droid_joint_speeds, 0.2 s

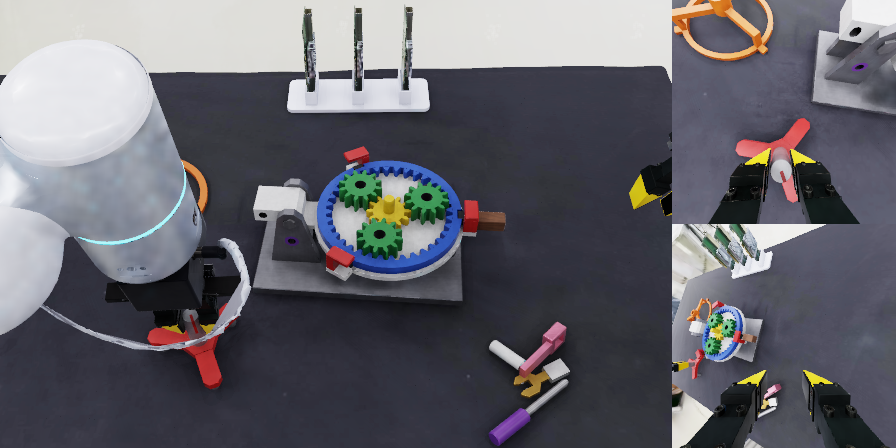R joints 39 -13 -30 125 -24 50 20, 589 -322 170, 21 41 -89, 8 -91 -40, 39. L joints -16 -34 18 107 54 46 -43, 538 177 65, 18 0 -98, 0 -100 0, 20. Camera 128 17 686, 66 0 -75, -4 -100 -3

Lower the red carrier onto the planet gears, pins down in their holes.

[0.00, 0.00, 0.00, 0.00, 0.00, 0.00, 0.00, 0.53, -0.03, 0.04, -0.02, -0.02, -0.06, -0.08, 0.05, 1.00]
